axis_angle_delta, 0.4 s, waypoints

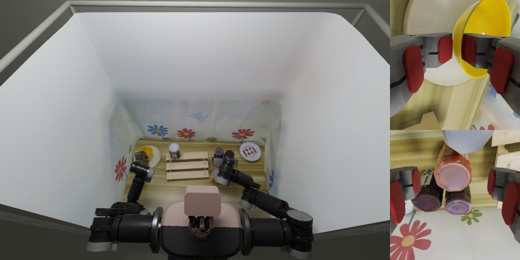R 445 -144 145, 38 -3 -92, 11 99 2, 106. L 508 407 53, 51 11 -85, 84 18 52, 15. Camera -84 18 1314, 57 2 -82, 2 -100 0

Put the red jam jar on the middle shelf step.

right position: 1.9 -0.5 -5.3; rotation: -0.72 0.63 -0.29 0.3; gripper: 10.6
left position: -0.1 -0.4 -1.9; rotation: 0.22 -0.98 -0.03 1.1; gripper: 1.5
